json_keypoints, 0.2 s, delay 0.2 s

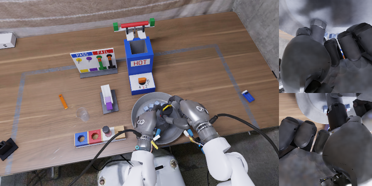R 402 -154 102, 40 59 -70, -83 56 0, 44, tips -15 -141 237, -13 -192 237, 4 -143 136, 26 -145 127, 36 -153 115. L 403 -147 35, 20 -62 -76, 95 30 0, 35, tips -49 149 224, -50 193 226, -16 144 127, 5 147 123, 21 152 116. Camera 171 6 763, 45 -9 -89, -20 -98 0
{"right": {"points": [354.7, -224.5, 186.1, 428.9, -171.8, 101.5, 375.5, -136.0, 101.5], "thumb": [-14.7, -141.2, 237.2], "index": [-12.6, -192.3, 236.9], "middle": [3.6, -143.2, 136.0], "ring": [25.5, -145.2, 127.4], "little": [35.8, -152.8, 114.5]}, "left": {"points": [379.7, -72.6, 125.9, 429.5, -138.4, 34.6, 376.9, -155.0, 34.5], "thumb": [-49.3, 148.5, 224.5], "index": [-49.5, 193.4, 226.2], "middle": [-16.3, 143.7, 126.7], "ring": [5.2, 146.9, 123.0], "little": [21.4, 152.0, 115.8]}}

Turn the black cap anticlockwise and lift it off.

{"right": {"points": [369.3, -231.7, 186.2, 426.9, -164.0, 101.6, 380.1, -143.6, 101.5], "index": [-12.8, -192.7, 236.9]}, "left": {"points": [379.4, -72.8, 126.0, 423.0, -140.6, 34.6, 382.4, -153.3, 34.6], "ring": [5.3, 146.8, 123.0]}}
